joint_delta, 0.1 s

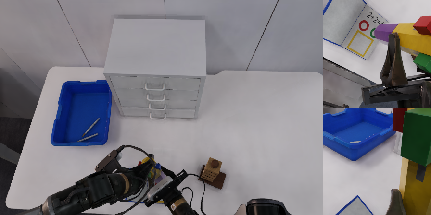R joints 88 110 -38 62 -62 -31, 187 65 179, 78 55 -30, 60 -79 10, 44. L joints -63 64 -54 8 60 -103, 140 93 283, 26 -31 -92, 56 -72 40, 0. Camera 1 7 1014, 46 4 -89, 2 -100 -4

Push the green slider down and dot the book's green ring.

R497501501496502504456 L501498502504496498500
